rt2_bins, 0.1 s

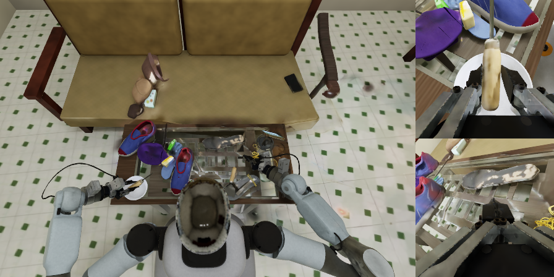R 390 -206 92, 65 58 -50, 39 -81 -43, 0. L 246 333 86, 36 -62 -69, -89 -46 -5, 25. Camera -17 -4 1147, 43 -1 -90, -1 -100 1

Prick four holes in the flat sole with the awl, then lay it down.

0 128 128 128 128 128 128 255 136 119 136 132 119 121 255
